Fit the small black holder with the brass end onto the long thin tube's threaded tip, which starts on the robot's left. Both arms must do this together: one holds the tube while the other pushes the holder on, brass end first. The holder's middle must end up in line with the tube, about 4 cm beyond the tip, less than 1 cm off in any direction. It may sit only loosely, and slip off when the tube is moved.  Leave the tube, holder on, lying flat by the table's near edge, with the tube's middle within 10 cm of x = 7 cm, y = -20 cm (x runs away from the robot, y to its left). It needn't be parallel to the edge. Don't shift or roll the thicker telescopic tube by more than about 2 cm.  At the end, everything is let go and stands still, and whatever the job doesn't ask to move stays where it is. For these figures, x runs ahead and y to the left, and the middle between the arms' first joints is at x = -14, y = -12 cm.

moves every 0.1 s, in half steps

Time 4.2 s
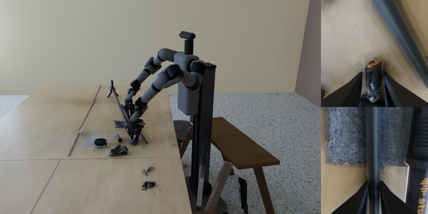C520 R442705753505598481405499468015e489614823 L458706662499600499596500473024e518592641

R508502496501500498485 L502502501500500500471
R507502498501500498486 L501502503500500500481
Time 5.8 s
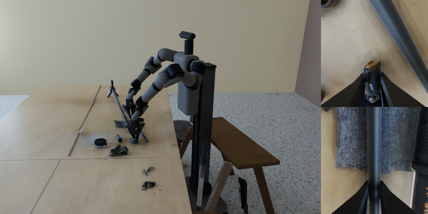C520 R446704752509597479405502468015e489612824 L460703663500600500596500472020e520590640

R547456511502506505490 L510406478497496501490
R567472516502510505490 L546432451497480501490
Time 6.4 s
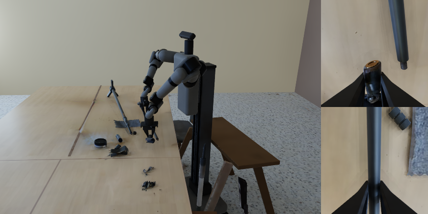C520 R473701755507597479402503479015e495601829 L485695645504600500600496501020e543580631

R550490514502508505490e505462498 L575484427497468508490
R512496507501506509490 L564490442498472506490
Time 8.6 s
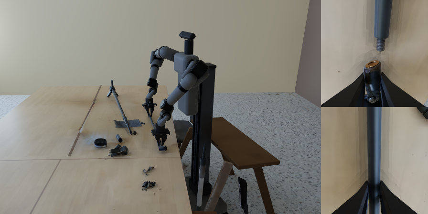C520 R479704757504598480402500482015e494599827 L499704639500600499598500521020e550584628

L508508524
L503504520
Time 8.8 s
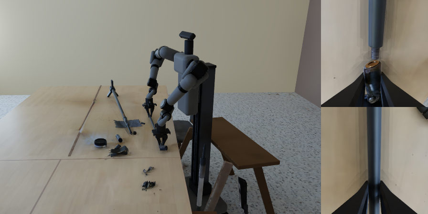C520 R479704757504598480402500482015e494599827 L499705641501600499598499522020e550585628

L498502516
L501504515e487500502
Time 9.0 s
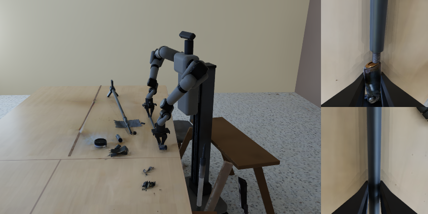C520 R479704757504598480402500482015e494599827 L499705642501600499597500522020e550586628

L499504519e484498503
L501502515
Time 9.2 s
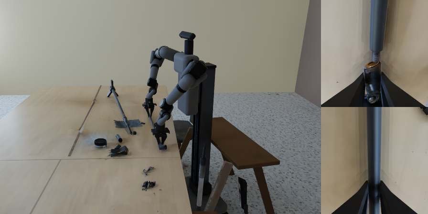C520 R479704758504598481402500483015e494599827 L498705643500600498597500523020e549585628

L503502516
R503500497 L503502520
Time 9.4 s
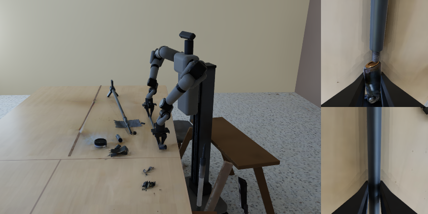C520 R479704758504598481402500483015e494599827 L498705643501600497597500523020e548585628

L503502520
R503500497 L501502526e486496503
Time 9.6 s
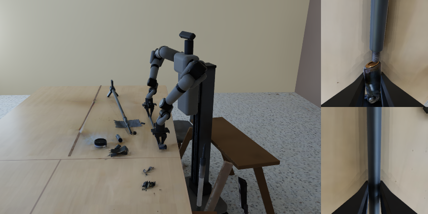C520 R479704758503598481402500483015e494599828 L498705644501600497597500524020e548585628

R504500495 L500502530e482496504
R503500492 L500502528
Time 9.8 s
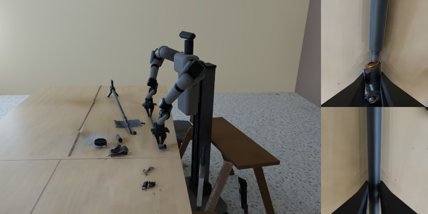C520 R478705759503598482401500483015e494599828 L498705644501600496597500523020e546585629

R503500491 L504502525
R504500489 L504502523
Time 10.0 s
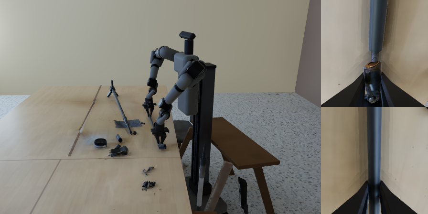C520 R478705759503598482401500483015e494599828 L498705645501600496597500523020e546585629

R504498489 L504502523
R504498489 L505502521
R504498489 L505502521
R504498489 L504502523
R504498489 L505502521
R504498489 L505502521
R504498489 L505502515
R506496489 L507502511
R504494489 L506502506
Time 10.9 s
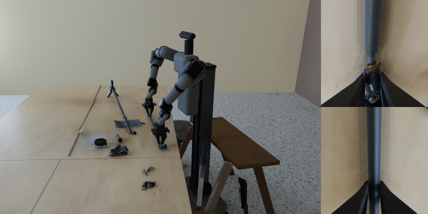C520 R478705759503598482401500483015e494599828 L498705645501600498597499523020e546585629

R505494487 L504500501
R506494489e493486491 L502500501
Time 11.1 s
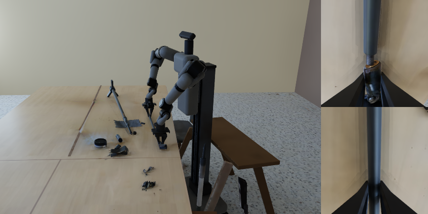C520 R478704759503598482401500483015e494598827 L499705645501600499597499523020e546584629

R506496489e491484490 L503502497e488488504
R498496489 L502502494e485486505
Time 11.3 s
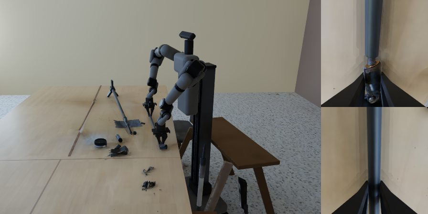C520 R479704759503598482402500483015e493597826 L499705646501600500598499522020e545583629

R498498489 L500498489
R503500492 L504500489
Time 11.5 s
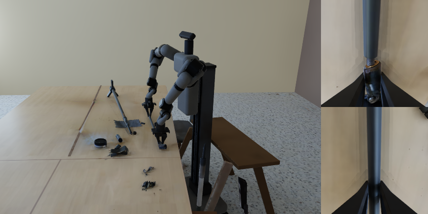C520 R478704758503598481402499483015e493597826 L498705645500600500598500521020e544582630

R505500493 L507502488
R506500496 L507502488
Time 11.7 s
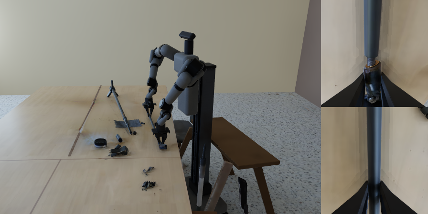C520 R478704758503598481402500482015e493597826 L499705645501600500598499522020e544582630

R503500497e493486491 L507502486
Re491484490 L505502485e487490506
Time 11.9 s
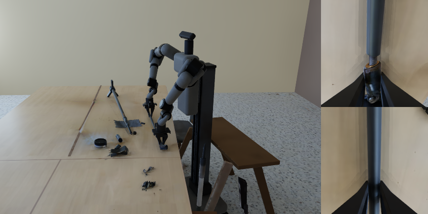C520 R480704758504598481402501483015e492596825 L500705644501600501597499522020e544581630

R490496498 L501502485e485488507
R494498500 L500500483
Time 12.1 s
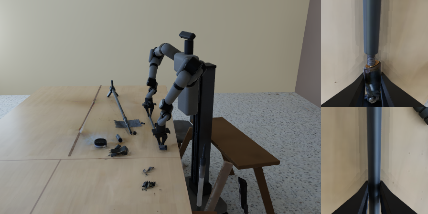C520 R478703757503598480402500482015e492596825 L499705643500600500598500521020e542580630

R505502504 L506502489
R504504508 L505502493
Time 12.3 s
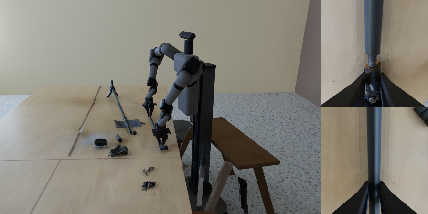C520 R479703757504598480402500482015e492595825 L499705642501600500598499522020e542580630

R499502508 L502500494
R496502505 L502500494
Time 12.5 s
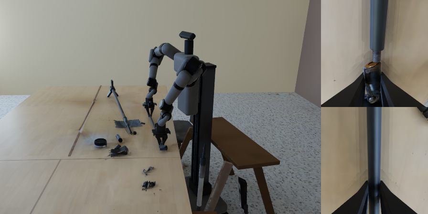C520 R479704757504598480402500482015e492595825 L499705642501600500598499522020e542580630

L504502495
L504502495
